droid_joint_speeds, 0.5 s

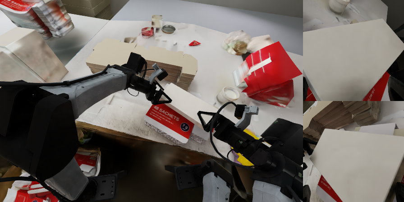R joints -45 30 35 -56 -48 0, 192 -247 182, 82 23 -53, -15 -79 -59, 98. L joints -27 113 83 -30 60 22, 329 -106 154, -18 -89 -43, -87 -7 50, 98. Camera 68 1 551, 50 -9 -86, -10 -99 5

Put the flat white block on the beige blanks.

[0.02, 0.01, 0.00, 0.01, 0.05, 0.02, 0.00, 0.01, 0.00, 0.00, -0.02, -0.03, -0.01, 0.00]
